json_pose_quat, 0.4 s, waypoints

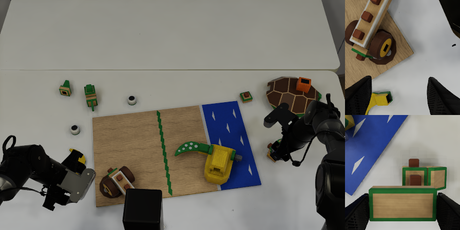R 369 -297 91, 18 19 -96, 73 -68 1, 63. L 199 222 133, 19 -29 -94, -88 38 -29, 55. Camera -239 -34 1082, 58 3 -82, 6 -100 0
{"right": {"position": [0.369, -0.297, 0.091], "rotation": [0.050, -0.908, -0.397, -0.123], "gripper": 0.063}, "left": {"position": [0.199, 0.222, 0.133], "rotation": [0.001, -0.530, 0.830, -0.175], "gripper": 0.055}}

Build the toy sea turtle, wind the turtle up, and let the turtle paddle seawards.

{"right": {"position": [0.372, -0.295, 0.089], "rotation": [0.057, -0.911, -0.395, -0.099], "gripper": 0.022}, "left": {"gripper": 0.056}}
